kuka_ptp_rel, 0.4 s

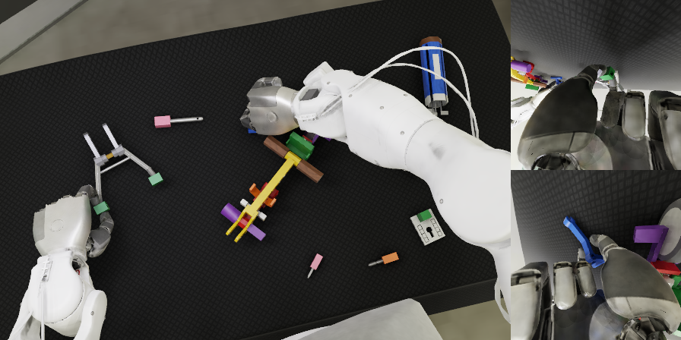R joints 88 -8 -53 43 -129 -36 5, 599 -45 17, 57 -1 -82, -20 -97 -12, 22, tips -42 -82 195, -39 -111 195, -20 -77 100, 0 -78 94, 18 -84 82. L joints 3 -50 72 103 -127 7 -21, 462 296 58, 32 -16 -93, 90 36 25, 14, tips -41 85 191, -40 107 191, -22 77 101, -3 78 96, 16 84 85. Camera 239 62 940, 25 -6 -97, -24 -97 0

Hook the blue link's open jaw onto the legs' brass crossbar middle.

R: PTP_REL {A1 -0.14, A2 0.03, A3 0.02, A4 0.00, A5 0.11, A6 0.00, A7 -0.24}
R: GRIP(0.0)
R: SET_thumb({thumb_x 3.7, thumb_y -6.8, thumb_z -3.6})
R: SET_index({index_x 1.9, index_y 5.7, index_z -2.5})
L: GRIP(0.0)
